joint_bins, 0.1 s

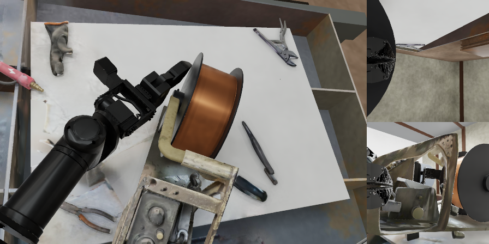R joints 0 -52 108 -127 -98 -64 28, 145 -12 179, 78 63 -6, -5 -3 -100, 0. L joints -33 25 -46 -76 126 15 2, 603 -37 178, 66 -73 -17, 12 -12 99, 0. Camera 166 195 850, 37 -27 -89, -9 -96 26

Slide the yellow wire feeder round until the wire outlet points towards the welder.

128 128 128 128 131 128 124 0 127 128 127 129 128 130 128 0
